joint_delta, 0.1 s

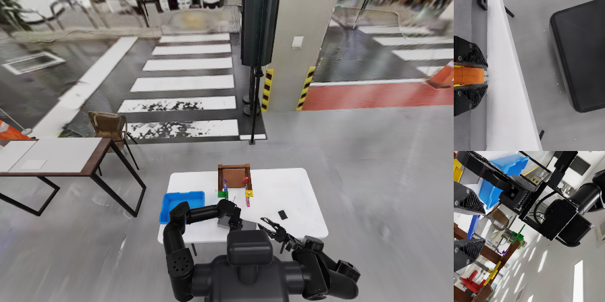R joints 6 -50 36 -79 9 -63 -9, 325 -138 206, 54 83 13, 64 -51 57, 33. L joints -66 26 -96 -94 -36 -31 -73, 324 19 74, -2 0 -100, 26 97 -1, 22. Camera -84 47 1376, 65 1 -76, -2 -100 -3

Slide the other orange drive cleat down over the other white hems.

R500500500500500500500501 L504497497508494500506478
